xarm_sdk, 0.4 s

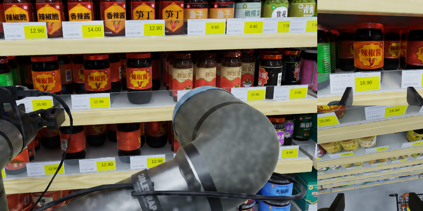R 371 -458 -124, 49 1 -87, -1 -100 -2, 88. L 314 805 25, 100 -3 3, -3 -100 1, 76. Camera -376 527 236, 96 2 -29, 2 -100 -1
right.set_servo_cartesian([371.3, -458.2, -123.5, -178.9, -29.0, -0.9])
right.set_gripper_position(850)
left.set_servo_cartesian([313.9, 804.6, 25.3, 26.1, -88.4, 152.3])
left.set_gripper_position(737)

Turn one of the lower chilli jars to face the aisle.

left.set_servo_cartesian([325.3, 746.0, -50.8, 17.6, -88.6, 179.9])
left.set_gripper_position(739)
